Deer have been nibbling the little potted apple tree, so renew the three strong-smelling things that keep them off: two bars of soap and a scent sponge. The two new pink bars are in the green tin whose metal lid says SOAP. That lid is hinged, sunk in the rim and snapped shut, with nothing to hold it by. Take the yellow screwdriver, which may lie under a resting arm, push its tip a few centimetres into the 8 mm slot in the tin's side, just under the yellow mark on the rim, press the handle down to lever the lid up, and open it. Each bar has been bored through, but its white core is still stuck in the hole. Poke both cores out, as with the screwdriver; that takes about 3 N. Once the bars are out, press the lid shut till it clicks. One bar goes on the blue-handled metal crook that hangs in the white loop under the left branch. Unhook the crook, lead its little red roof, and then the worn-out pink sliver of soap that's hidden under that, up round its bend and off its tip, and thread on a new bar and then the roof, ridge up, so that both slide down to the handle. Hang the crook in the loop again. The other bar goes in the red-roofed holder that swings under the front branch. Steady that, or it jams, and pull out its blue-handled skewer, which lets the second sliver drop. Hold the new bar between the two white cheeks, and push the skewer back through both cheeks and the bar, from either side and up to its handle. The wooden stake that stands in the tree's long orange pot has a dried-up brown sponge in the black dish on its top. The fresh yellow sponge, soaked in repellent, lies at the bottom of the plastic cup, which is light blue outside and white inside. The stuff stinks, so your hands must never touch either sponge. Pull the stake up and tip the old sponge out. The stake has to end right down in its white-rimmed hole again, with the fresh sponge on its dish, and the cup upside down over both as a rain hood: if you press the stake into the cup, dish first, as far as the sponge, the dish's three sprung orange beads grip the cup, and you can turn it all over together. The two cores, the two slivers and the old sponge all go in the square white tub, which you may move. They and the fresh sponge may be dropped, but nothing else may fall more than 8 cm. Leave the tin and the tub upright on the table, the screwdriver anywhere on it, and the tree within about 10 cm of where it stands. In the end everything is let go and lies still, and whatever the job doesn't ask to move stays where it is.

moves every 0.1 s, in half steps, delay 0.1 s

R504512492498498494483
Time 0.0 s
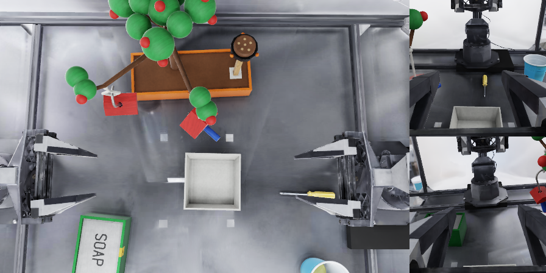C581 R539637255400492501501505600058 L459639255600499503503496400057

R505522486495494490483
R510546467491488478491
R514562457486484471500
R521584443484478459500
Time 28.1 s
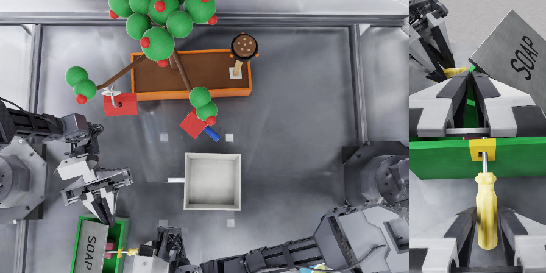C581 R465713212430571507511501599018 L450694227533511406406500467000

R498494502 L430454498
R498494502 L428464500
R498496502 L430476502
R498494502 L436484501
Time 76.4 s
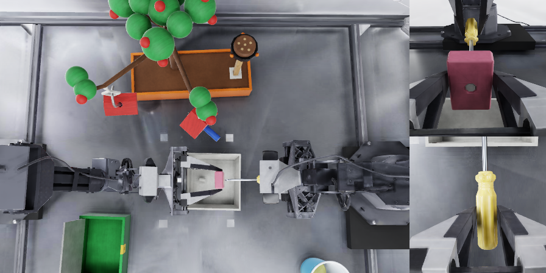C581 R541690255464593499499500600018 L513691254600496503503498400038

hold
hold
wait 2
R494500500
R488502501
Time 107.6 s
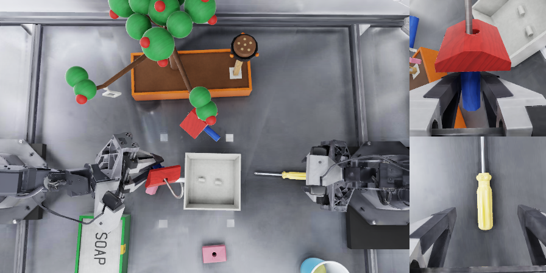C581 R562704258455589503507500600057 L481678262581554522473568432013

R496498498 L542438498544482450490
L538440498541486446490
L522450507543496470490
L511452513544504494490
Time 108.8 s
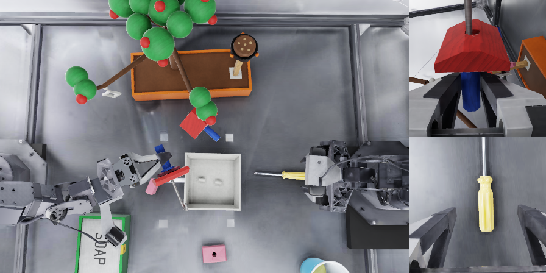C581 R561704258455589503507500600057 L487662265589522541475597502013

L513432513536504504490
L515432513538502502490
R482488497503490520500 L514432509538502500490
R466476492508480538500 L514432505538502500490
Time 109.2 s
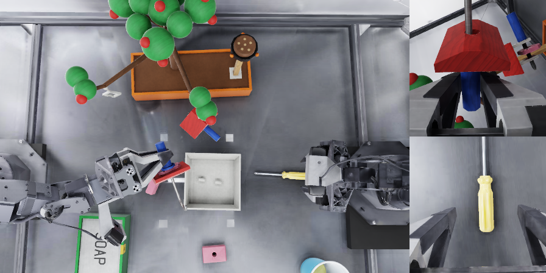C581 R561704258453588503506500600057 L488657266589520541467591527013

R455470490515476549500 L514434501540502500490
R453470488517476549500 L514432497540502500490
R451468484522474547500 L514434491540502500490
R449466485526472545500 L514432491540502498490
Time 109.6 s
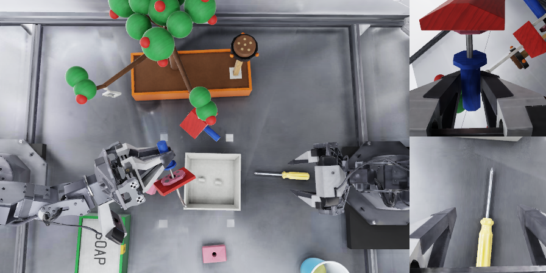C581 R551697256429571501493491599057 L489651266589516542462578551013

R447466485532474542500 L513434487540502498490
R445466485536478540500 L513434487540502500490
R447468485538484538500 L513438483540500500490
R447466489540488538500 L513440481540500500490
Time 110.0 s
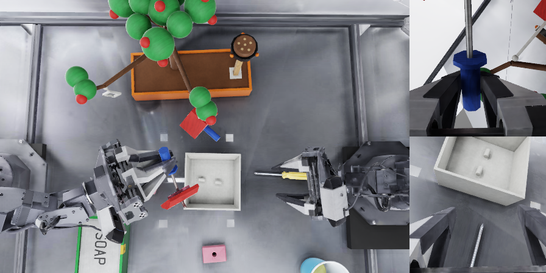C581 R540690253413549500481467592057 L490645263590510542460559570013

R445462489544490538500 L513444479540500500490
R443458491546492538500 L515448479540498502490
R443456489548498536500 L517452477540498504490
R445458489548500536500 L519456475540498508490
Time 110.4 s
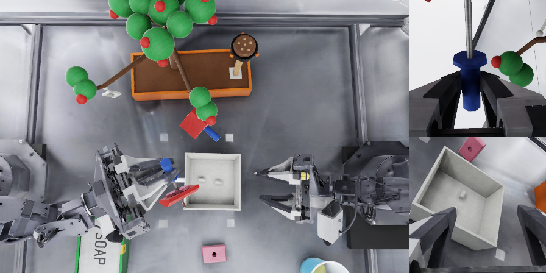C581 R532684251405531503484442580057 L491641259591505542459539582013

R449460487550504534500 L519458475538498508490
R452460492550508534500 L519458475538498508490
R454460492548512534500 L521460475539498510490
R456460492548516534500 L521464473539498510490
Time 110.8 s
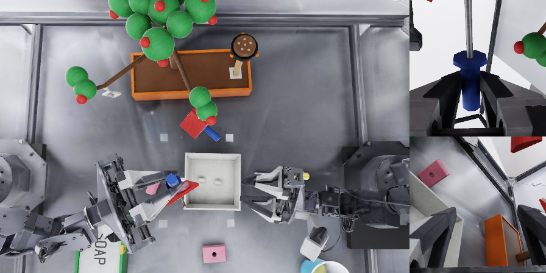C581 R520677249401506512501416554057 L493638254591504542458509590013

R459462490546518534500 L521466473537498510490
R462460492544522536500 L521468471539498510490
R468464494538522532500 L521470471539498510490
R474468495533522528500 L521472471539498510490
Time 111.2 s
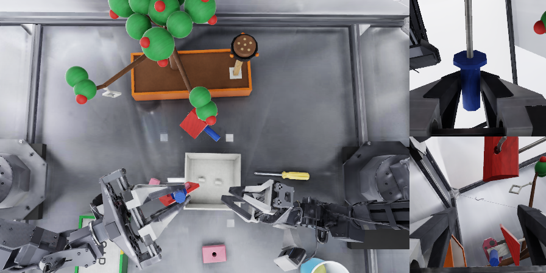C581 R512671247404482521523406526057 L496637249591504542459481589013

R482474497523516523500 L521476471539498510490
R488480499515512517500 L521476471539498510490
R498486500508506510500 L519480471539498510490
R502490500504502504500 L519480473539498510490
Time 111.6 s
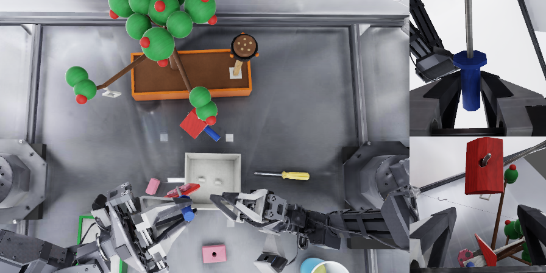C581 R508668246409468526536407510057 L499637244591505542463458583013

R504490500 L517482475534498508490
R504492502 L517482479532498506490
R504492502 L513480485524498501490
R504492502 L511478489516498499490
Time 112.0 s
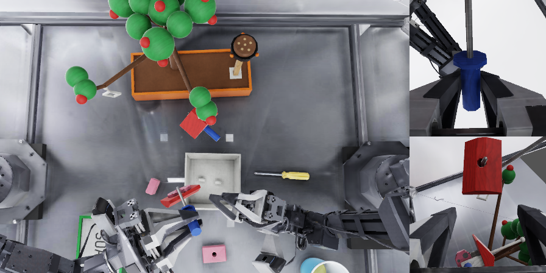C581 R508668246410467526537407509057 L501639239590505542470436571013

R504492502 L508472494510498495490
R504492502 L506472498506498494490
R504492502 L506470500504498492490
R504494502 L506470502502498492490
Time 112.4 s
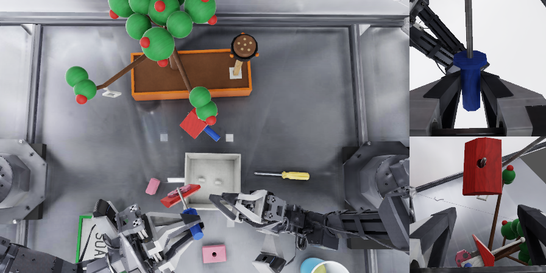C581 R508668246410466526537407509057 L501640238590505542472432568013

R504494502 L506468502502498492490
R504494502 L506468502502498492490
R504494502 L504470502502498492490
R504496502 L504472502502498492490
R504496502 L504470502502498492490
R504496502 L504470502502498492490
R504496502 L504472502502498492490
R504498502 L504470502502498492490
R504498502 L504472502502498492490
R504498502 L504472502502498492490
R504498502 L504472502502498492490
R504498502 L504472502502498492490
R474494507508504510500 L504472502502498492490
R450492511515506515500 L504472502502498492490
R443496515517508517500 L504472502502498492490
R451492519511506511500 L504476502502500494490
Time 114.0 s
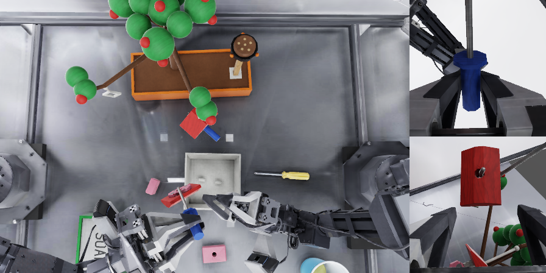C581 R503666246412459525542410503057 L502639238590503543470432568013

R459488514504502506500 L504484502
R465488512 L502490500
R472494509 L500492502
R469488514 L500494502
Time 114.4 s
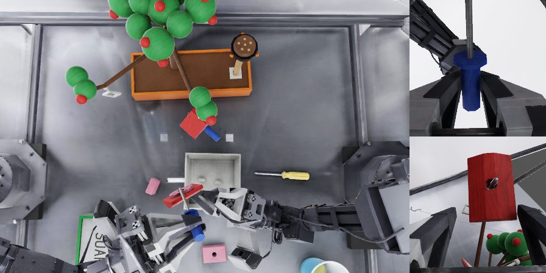C581 R497664248414455525546411499057 L502637238590502543470433567013

R461480514 L500492502
R469482514 L500492502
R483486511 L500492502
R491488510 L500492502
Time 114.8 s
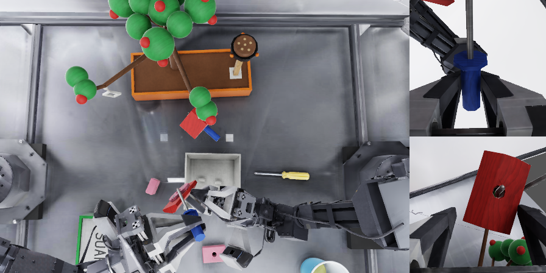C581 R493663249413456524545411499057 L502637238590502543470432567013

R495488510 L500492502
R495488510 L500492502
R497490510 L500492500
R497490510 L500494502
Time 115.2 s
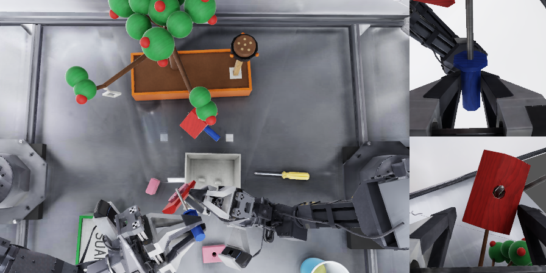C581 R492662248413456524545411499057 L502637238590502543470432567013

R497490510 L500494500
R497490510 L500496500
R499492512 L500496500
R499492510
R499492510
R499492510
R499494510
R496494508
R497496510
R498496508
R498496508
R498496508
R498496508
R498496508
R498496508
R498496506
R500496504
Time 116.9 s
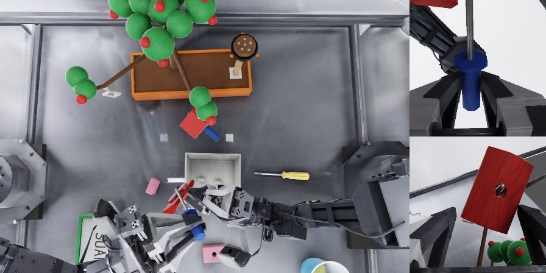C581 R492662249414456524545411499057 L502636238590501543469432567013

hold
hold
hold
hold
hold
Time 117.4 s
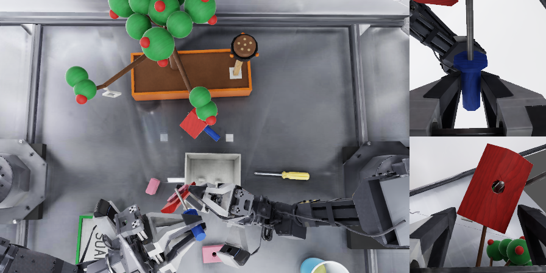C581 R492661250414456525546411499057 L502636238590501543469432567013

R500500492
R499500490
R500500494
R500500492494498504500
R499500490486496509500
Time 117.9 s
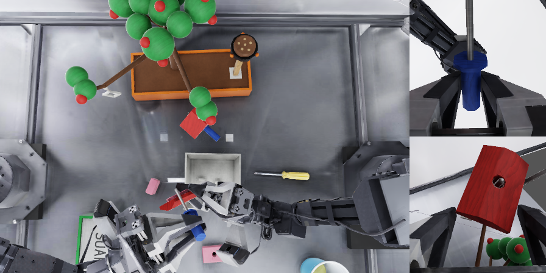C581 R492661251414455526546411499057 L502636238590501543469433567013

R499502486481494511500
R499508480480492509500
R497514480480492509500
R497514482480492509500
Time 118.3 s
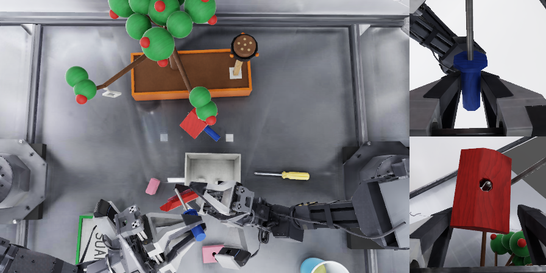C581 R492659251418452530553416509057 L502636238590501543469433567013

R497514482480492509500
R497514480480492509500
R497514480480492509500
R497514480480492509500
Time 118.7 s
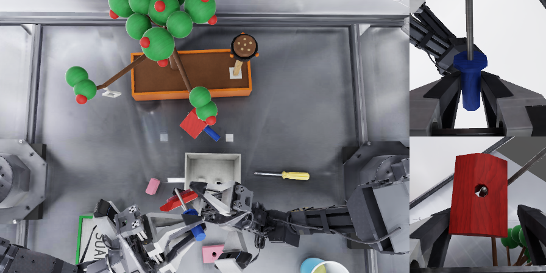C581 R491659250420450534558422521057 L502636238590501543469433567013

R497516482480492509500
R497516480480492509500
R497516482486494505500
R499514484494496500500
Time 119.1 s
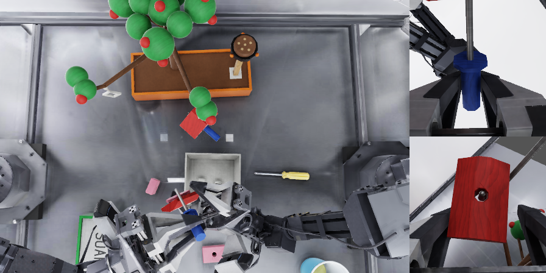C581 R491659250423449538563429532057 L502636238590501543469433567013

R499514484
R499514486
R497514486
R497514486
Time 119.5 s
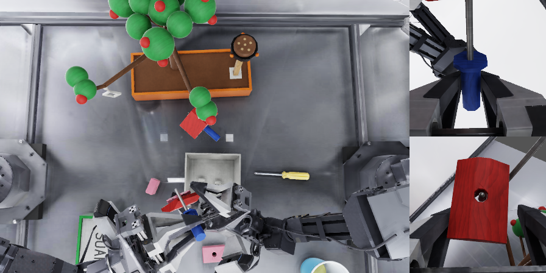C581 R491659249424449539564430533057 L502636238590501543469433567013

R497514486
R497514486
R499514484
R497514486
R497514486
R497514486
R497514486
R497514486
R499512488
R500508492
R500504496
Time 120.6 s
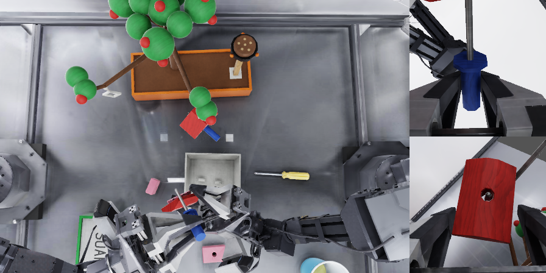C581 R491660248423450538563430534057 L502636238590501543469433567013

R500504498
R500504498
R500504498
R500504498
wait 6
R502500498492498502500
R504500498486498507500
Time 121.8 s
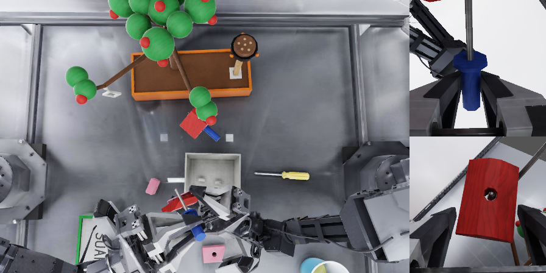C581 R491661247422450538562429534057 L502636238590501543469433567013

R504498496482500509500
R502500496480500509500
R502498496478500509500
R502498496478500509500
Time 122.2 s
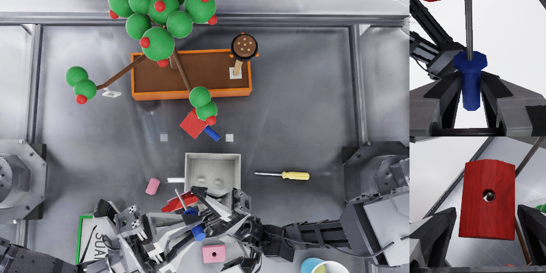C581 R491661247424450542565437543057 L502636238590501543469433567013

R502500498486502507500
R500500500494502502500
hold
R500498504
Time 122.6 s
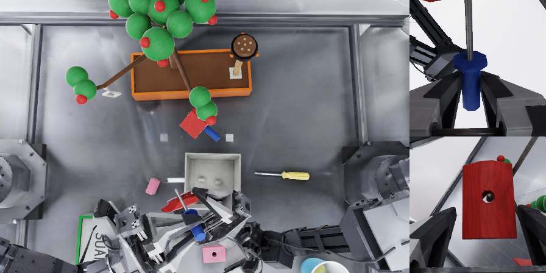C581 R492661246426451546567443547057 L502636238590501543469433567013

R500498502
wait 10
R500498502
R500498502502502502500
R502498504
R502498504
hold
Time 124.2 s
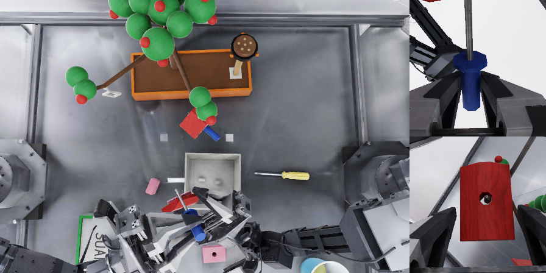C581 R492660246427451547568444547057 L502636238590501543469433567013

hold
hold
R500502504
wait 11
R500502500500500500474
R500502500500500500474
R500500500500500500485
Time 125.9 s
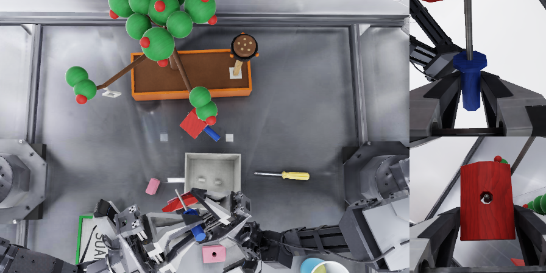C581 R492660246427450547568443546046 L502636238590501543469433567013

R500500500500498500485
R500500500500498500485
hold
hold
hold
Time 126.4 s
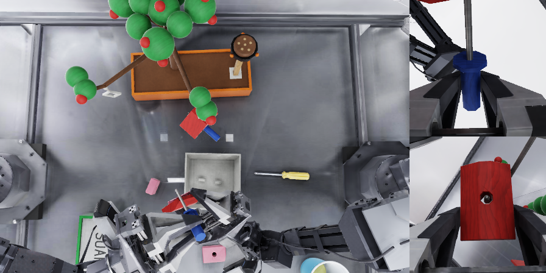C581 R492660246427450546568443546046 L502636238590501543469433567013

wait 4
R502498496502500500490
R506494492506500502490
R509492486506502502490
R511490481
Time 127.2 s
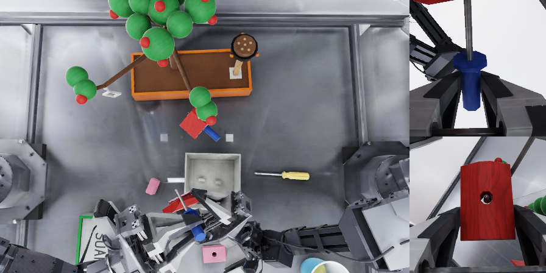C581 R492660246427449546568443546046 L502636238590501543469433567013

R511490477
R509492480
R511490477
R511488475
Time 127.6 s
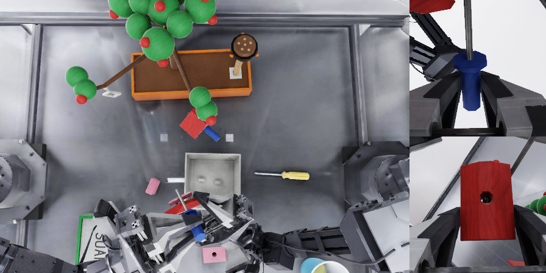C581 R493660244427449546568442545046 L502636238590501543469433567013

R513486477
R511484479
R509484486
R505484490
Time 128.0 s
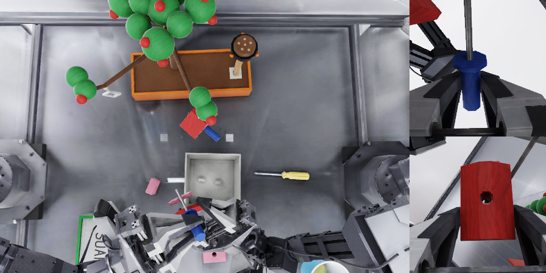C581 R494660242427449545568442545046 L502636238590501543469433567013

R506484492
R504484492
R504484492
R504484492
R504484492
R504484492
R504488492
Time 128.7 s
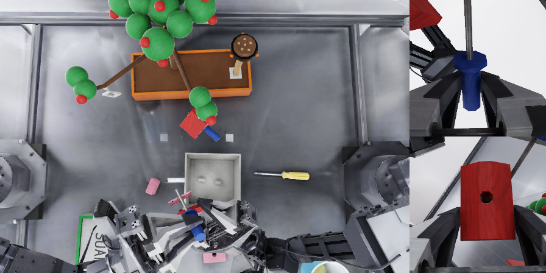C581 R495659242427449545568442544046 L502636238590501543469433567013

R502494496
R500496498
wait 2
R506502496496496496490
R512508493494494490490
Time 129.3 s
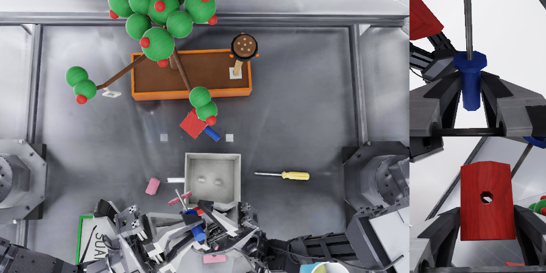C581 R495658241427449545568442545046 L502636238590501543469433567013

R525520487489486479490
R533530482484482471490
R550546507474480461490
R566558535468482456490
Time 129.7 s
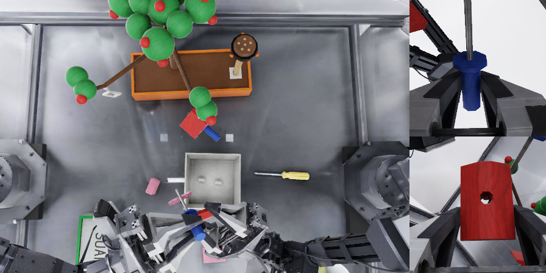C581 R500661239418462542556437554046 L502636238590501543469433567013

R577568562462488454490 L502508506500504498490
R580574574458494454490 L506518510498508496490
R582576582454502458490 L511540523496516494490
R584580586450506460490 L516556537494522492490
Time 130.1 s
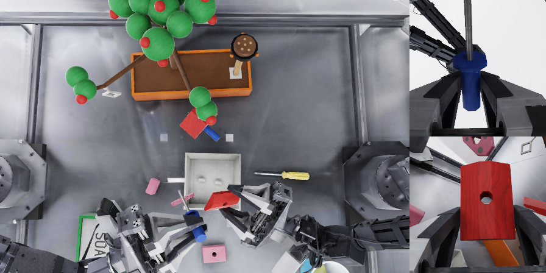C581 R513671248409495540535441573046 L503637238592499539470435569013

R585580588448514467490 L521574549494528490490
R584580584446518469490 L525588555492534490490
R580578580447524473490 L527604557490536495490
R578576578447528475490 L529612561488538499490
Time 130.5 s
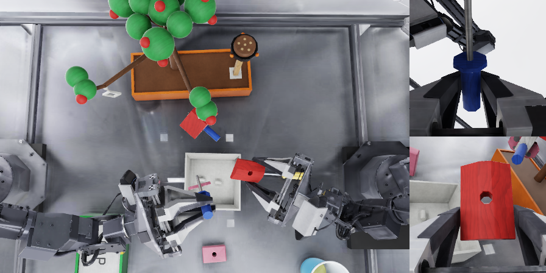C581 R528682262413525543532462587046 L508648246597493523477443579013

R566576579451534478490 L520592535504528504490
R554576581455540480490 L510568509524516507490
R536574584459546480490 L503544480534508506490
R525574589461550482490 L501534472538504506490
